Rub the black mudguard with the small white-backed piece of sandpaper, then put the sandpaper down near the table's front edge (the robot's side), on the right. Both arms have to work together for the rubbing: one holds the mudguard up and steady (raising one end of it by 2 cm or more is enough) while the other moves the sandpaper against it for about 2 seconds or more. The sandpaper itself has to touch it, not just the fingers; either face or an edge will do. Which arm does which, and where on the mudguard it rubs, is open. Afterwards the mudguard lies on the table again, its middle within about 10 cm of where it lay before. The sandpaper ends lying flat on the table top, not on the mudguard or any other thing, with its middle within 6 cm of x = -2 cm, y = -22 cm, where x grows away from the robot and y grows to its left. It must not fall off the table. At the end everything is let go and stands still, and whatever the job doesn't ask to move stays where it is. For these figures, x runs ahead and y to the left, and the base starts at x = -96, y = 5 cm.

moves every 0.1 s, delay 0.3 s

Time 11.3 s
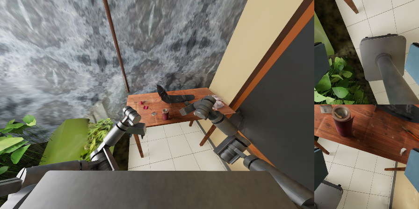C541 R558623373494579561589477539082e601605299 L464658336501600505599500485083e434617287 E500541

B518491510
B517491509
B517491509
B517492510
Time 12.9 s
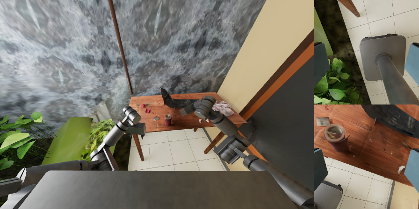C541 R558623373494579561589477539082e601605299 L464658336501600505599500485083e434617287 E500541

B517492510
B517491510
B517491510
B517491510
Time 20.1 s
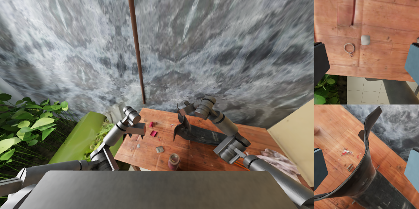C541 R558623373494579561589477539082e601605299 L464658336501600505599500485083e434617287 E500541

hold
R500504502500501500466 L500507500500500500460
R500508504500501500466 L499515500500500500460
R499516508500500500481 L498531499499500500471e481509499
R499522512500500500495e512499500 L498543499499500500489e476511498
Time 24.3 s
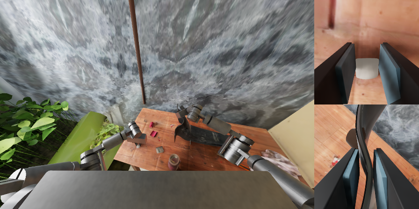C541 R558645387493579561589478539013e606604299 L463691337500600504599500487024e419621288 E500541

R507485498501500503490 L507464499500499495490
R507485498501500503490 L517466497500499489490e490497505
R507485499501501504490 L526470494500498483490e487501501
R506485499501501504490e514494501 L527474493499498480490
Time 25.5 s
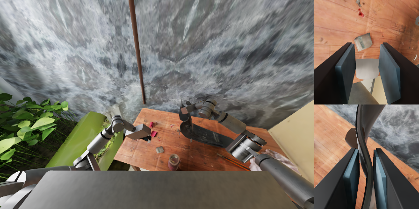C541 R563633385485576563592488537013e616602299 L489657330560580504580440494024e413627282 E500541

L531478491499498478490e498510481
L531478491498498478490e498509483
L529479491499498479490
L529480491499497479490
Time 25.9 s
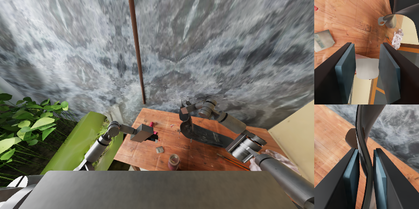C541 R563632385485576563592488537013e616602299 L503646327583555506556417498024e414632273 E500541

L529479491499497479490
L524483492499498483490e499503492
L519487494499499487490e494501499
L513492495499500491490
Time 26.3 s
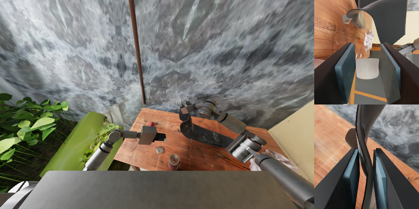C541 R563632385485576563592488537013e616602299 L516636323597525508525403499025e416635265 E500541

L509494497499499494490
L504497499e496500502
Le493499505
hold
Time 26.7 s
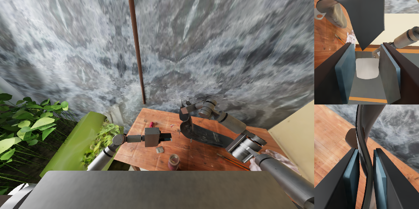C541 R563632385485576563592488537013e616602299 L524631320599507510507400501025e417636262 E500541

hold
hold
L503501508500495498490
L506503516500490497490
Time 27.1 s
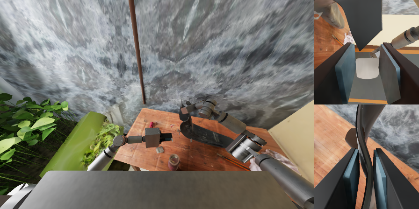C541 R563632385485576563592487537013e616602299 L525630320599505510505400502025e417637261 E500541

L512506529499482494490e515502487
L516507540499475492490e523500486
L522505528499484495490
L527501517499493497490
L520499509500497498490
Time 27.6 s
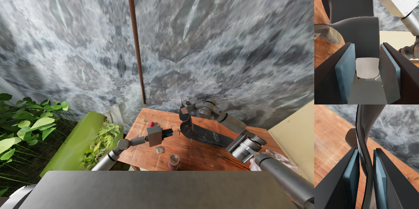C541 R563632385485576563592487537013e616602299 L528631332594498533497400502025e421637258 E500541

L512498503e496496517
L508499509e489494526
L506501515
L501500503
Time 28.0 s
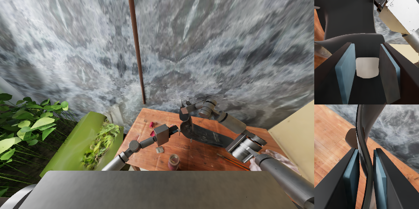C541 R564632385485576563592487537013e616602299 L537633338590494543492400503024e430635259 E500541

L497498487e484505500
L496501482e487508489
L496502480
L500501497
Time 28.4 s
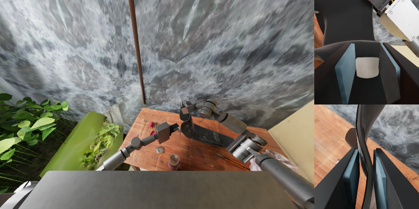C541 R564633385486576563592486537013e616602299 L538632341590494544492400502024e428633265 E500541

L504501513
L504499518
L504499518e501490523
L501499503e492496514
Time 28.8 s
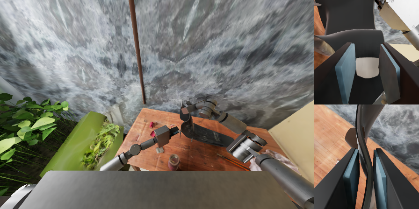C541 R565632386486576563592486537013e616602299 L538633336590494543492400503024e425635263 E500541

L496500488
L496501481
L497502480e513514457
L500501496e520512465
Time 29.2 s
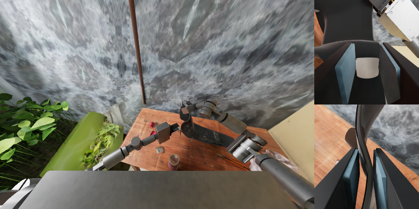C541 R564632385486576563592486537013e616602299 L539632341589494544492400502024e424632270 E500541

L501505512497498501490e505497504
L503501517
L504499518
L501499502
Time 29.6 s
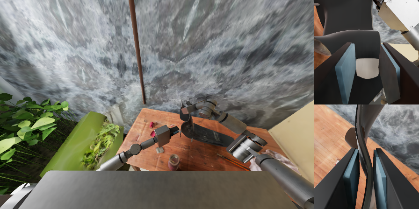C541 R565632386486576564592486537013e616602299 L538633337590494544492400504024e424634266 E500541

L497501487
L496500482
L496500482
L499500498e496502502
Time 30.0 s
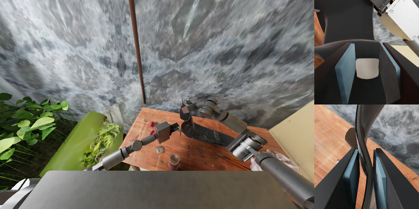C541 R564631385486576563592486537013e616601299 L538631340590494544493400502024e423632270 E500541

L504501513e491494527
L505501517
L504500518
L501500502
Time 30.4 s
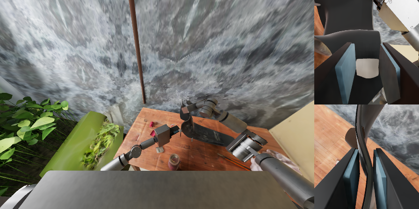C541 R565631386486576563592486537013e616601299 L538631337590494544492400504024e426635262 E500541

L497500486
L495501483
L496501482
L500501497
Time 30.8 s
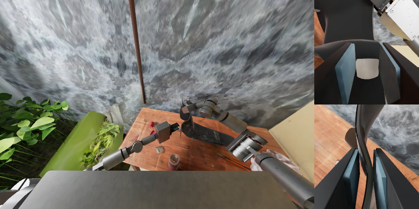C541 R564631385486576563592486538013e616601299 L539631340590495544493400502024e423632270 E500541

L504501512
L505500517
L504500518
L500500503501500501489
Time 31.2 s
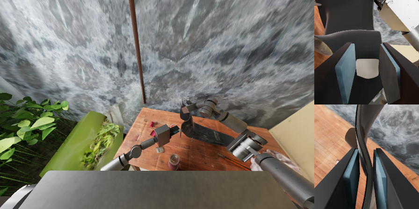C541 R565631386486576563592486537013e616601299 L538631336590495544492400504024e426635262 E500541

L496501487
L495501483e504512471
L500500500
L500500500
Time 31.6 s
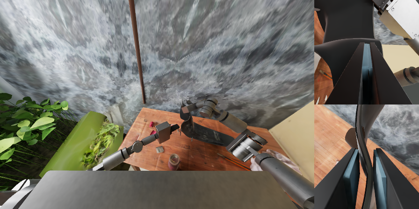C541 R565630386486576563592486537013e616601299 L539631340590495543494400502000e424632269 E500541

L499499495
L500501497
hold
hold
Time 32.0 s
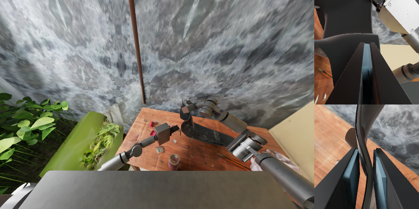C541 R565630386486576563592486537013e616601299 L538630337590495544493400502000e426635263 E500541

hold
R503499497 L490501498497498503540
R505496493500498501490 L480502496494497506540
R505495491501497502490 L464507495486493511540
R508496491 L450510493481490518538
R508496490500498500490 L452517498478488520521
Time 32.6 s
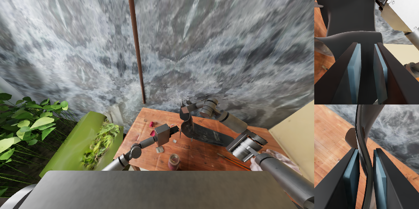C541 R564630384485576563592487538013e617601299 L536630335590499544497400505022e429636256 E500541

R507496490500497501490 L456526503477488522505
R508495490 L458526506478488522500e497496535
R508495490500498501490 L460526507478489522500e496491547
R507495490501497501490e518496495 L459526508478489523500
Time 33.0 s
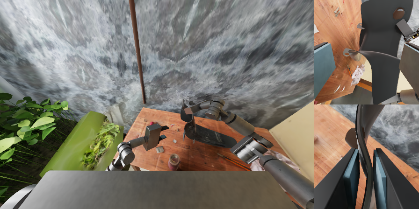C541 R567628380481575563591489540013e622602296 L516639334576540551522410537070e435636246 E500541

R508495490501497501490e518495494 L459524509478489523500
R509496491 L459524509478489523500e496475556
R508495491500498500490 L459524509478489523500e494471554
R507495491501497501490 L460524509479489522500
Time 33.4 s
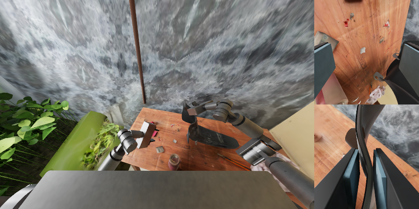C541 R570625375477574563590491543013e628602294 L497652336546579540540441571070e436631264 E500541

R507496492 L462522509481490521500
R504499495e510495498 L473515505486493515500
Re507493500 L482509505491495509500
L492504503496497504500e495488514
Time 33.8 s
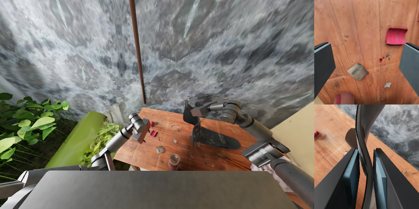C541 R573623371474574562589493545013e633602291 L479664339509599513539484591070e435619284 E500541

L498500502e496497506
hold
hold
hold
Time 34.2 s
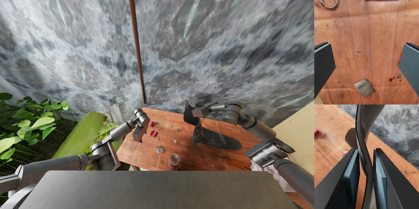C541 R573623370474574562589493545013e635601291 L473668339497600501534500594070e435611293 E500541

R491500501500498500490 B502495496
R483500502 B502491492
R480500502500498499490 B503486489
R479500502500497500490 B504483488
R479500502 B504482486
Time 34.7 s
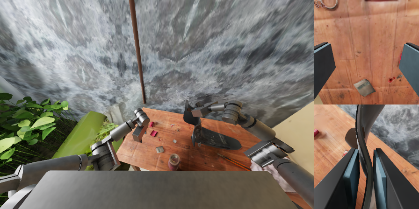C541 R571623371473574562588493546013e634600292 L473668340497600501534500594070e435611294 E500541

R480500501500498500490 B504481486
R480500501 B504481486
R480500501500498500490 B504481486
R479500501500497500490 B504481486
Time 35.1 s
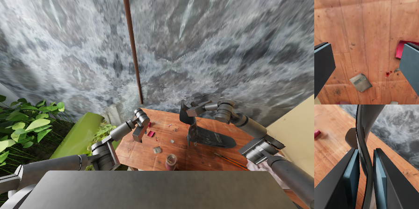C541 R563623372472574561587493549013e628600295 L473668340497600501534500594070e435611293 E500541

R479500501 B504481486
R479500501500498499490 B504482486
R479500500500497499490 B504482486
R480500500 B504482486
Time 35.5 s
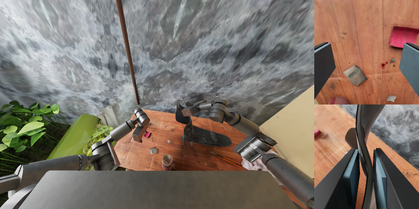C541 R554623372470574560586493551013e623599298 L473668340497600501534500594070e435611293 E500541

R480501500501498500490 B504482486
R479500500500498500490 B504481486
R480500500500498500490 B504481486
R480500500501497500490e483502502 B504481486
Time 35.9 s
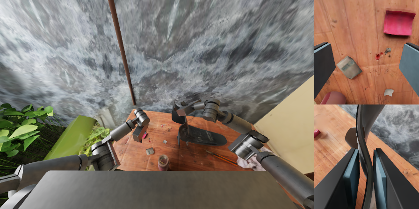C541 R546623373469574559584493553013e616598301 L473668340497600501534500594070e435611293 E500541

R480501500 B503481486
R479500499500498500490 B503482487
R479500499 B504482486
R479500500500498500490 B504482486
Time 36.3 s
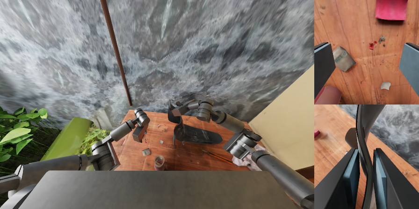C541 R537623373467574559583492556013e610598302 L473668340497600501534500594070e435611293 E500541

R479500499 B504482486
R480500499500498500490 B504481486
R479500499500497500490 B504481486
R480500498 B504481486
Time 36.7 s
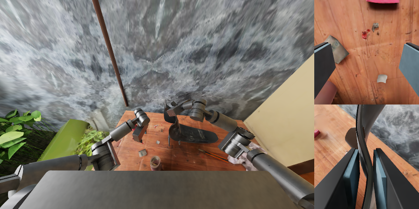C541 R528623373466574558581492558013e603597304 L473668340497600501534500594070e435611293 E500541

R480500498500498500490 B504482486
R479500499 B504482486
R479500498500498500490 B504482486
R479500497500497500490 B504482486
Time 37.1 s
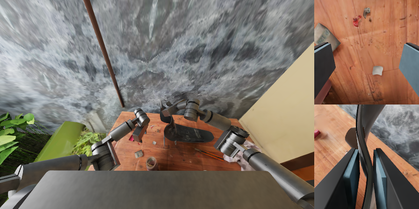C541 R519623373464574557580493560013e597596305 L473668340497600501534500594070e435611293 E500541

R480500498 B504481486
R480500498500498500490 B504481486
R480500498 B504481486
R489500499 B503486490
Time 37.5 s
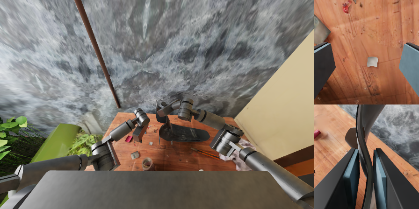C541 R511623372462574556578493562013e590594305 L473668340497600501534500594070e435611293 E500541

R497500499 B502492494
hold
hold
hold
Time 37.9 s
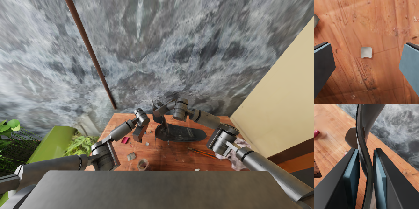C541 R505623371461574555577493564013e585593305 L473668340497600501534500594070e434611293 E500541

hold
L502508499500501500478
L504516497500501500478
L506526495500501500491
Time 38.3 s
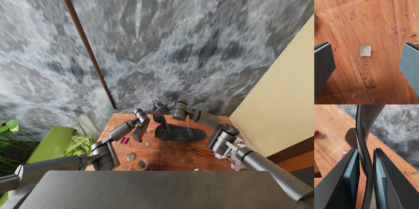C541 R505623371461574555577493564013e585593305 L473668340497600501534500594070e435611293 E500541

L509535494499502500500e494502502
L505532495e492499505
L498525499
L499521499
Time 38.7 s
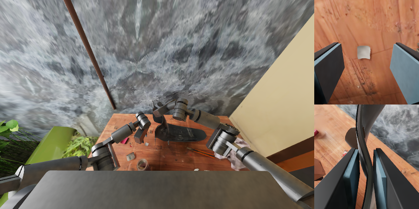C541 R505623371461574555577493564013e585593305 L476676339498600501535499594050e435612292 E500541

L499518499
L499509500
hold
hold
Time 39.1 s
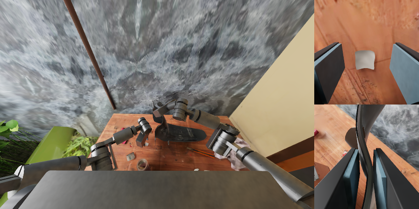C541 R505623371461574555577493564013e585593305 L476687338497600501536500593049e434612293 E500541

hold
L502504498
L503507497501501500500
L501506498
L500505499
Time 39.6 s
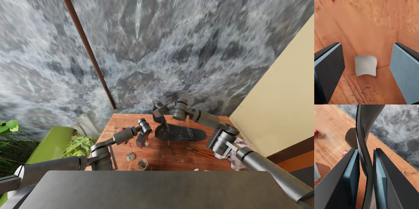C541 R505623371461574555577493564013e585593305 L476689338497600501536500593049e434612293 E500541

L500504500
L500503500
L500502500500500500493e496498504
L500501500500500500493e496498504
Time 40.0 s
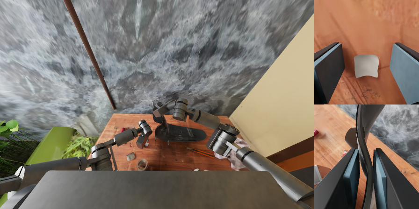C541 R505623371461574555577493564013e585593305 L477691338497600502537499593049e434613292 E500541

L499501500500499501460
L500501500500499500460
L500500500500500500472
L499500500500500500476
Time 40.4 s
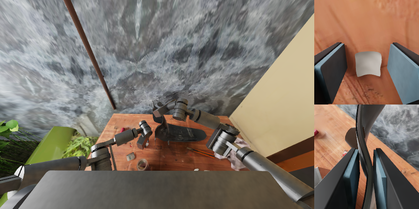C541 R505623371461574555577493564013e585593305 L478691337497600501537500593036e434612293 E500541

L500500500500500500476
L500501500500500500476
hold
hold
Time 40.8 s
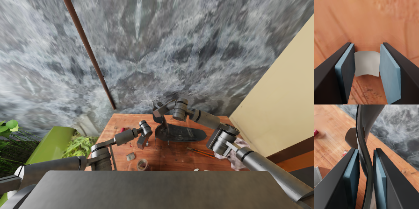C541 R505623371461574555577493564013e585593305 L477691337497600502537499593025e434612293 E500541

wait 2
L500500500500500500514
L500500500500500500509
L496500501
L492500503
L495501502
hold
L500500500500500500466
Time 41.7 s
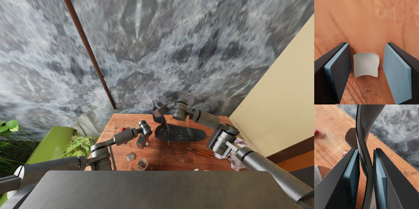C541 R505623371461574555577493564013e585593305 L476691338497600502537499593034e433613293 E500541

L500500500500500500466
L500500500500500500476
L500500500500500500476
L500500500500500500476
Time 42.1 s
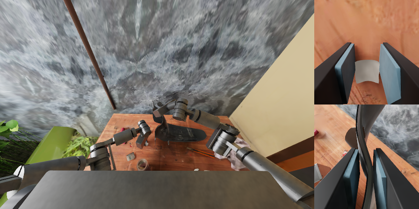C541 R505623371461574555577493564013e585593305 L475691338497600502537499593025e432613293 E500541

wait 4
L500497500
L500493500
L500485500
L500479500
L501472499501501499490
L502466498502501498490
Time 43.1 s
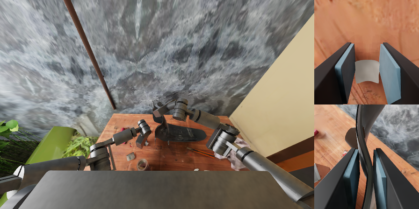C541 R505623371461574555577493564013e585593305 L475689338497600502537499593025e432613293 E500541

L504466493507504493490
L505467487512507489490
L505473482513508487490
L507476481514509486490
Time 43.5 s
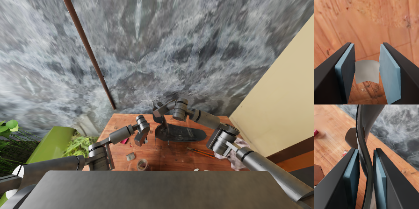C541 R505623371461574555577493564013e585593305 L476675337500600506539494592025e428614293 E500541

L505478481514509487490
L505478480514509487490
L505478480514509486490e487527459
L505478480513509486490e493527452
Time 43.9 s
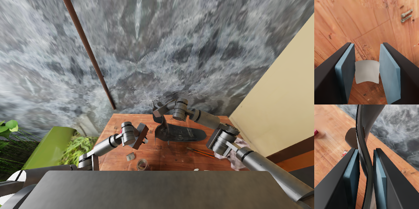C541 R504623371461574555577493564013e585593305 L479662330522594525546468583025e416625284 E500541

L508480480512508487490
L503489488507505493490
L501491490507506494490e465482483
L500488491506504494490
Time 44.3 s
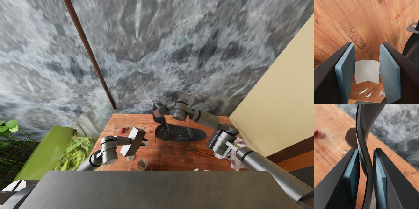C541 R504624371461574555576492564013e585593305 L483652321548578540545439565025e405634269 E500541

R500502499 L499487486508505493490
R500505499 L501487489507504494490
R500507500 L499486485506504494490
R500508500 L505476482512508488490
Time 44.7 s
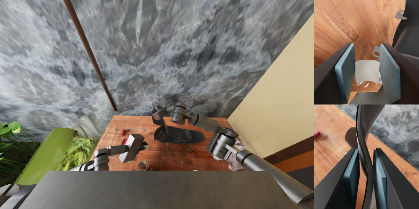C541 R503630371461574555577494564013e585597303 L483655318557569544543428555025e391636262 E500541

R500508499 L504476479514509488490e468485468
R499509500 L503478480513508488490e476492466
R500508500 L503478480513509487490
R500506500 L503479481513508488490e487494466
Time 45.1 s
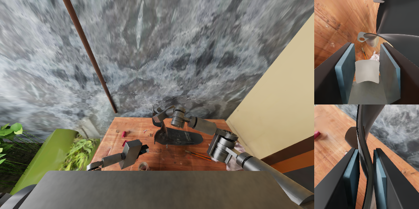C541 R504637371461574555577493564013e586600302 L485653312571551548535415538024e380636250 E500541

R500504500 L503481481512507489490e493495470
R500502500 L503483485510506490490
L502487488509505492490
L502491492506504495490
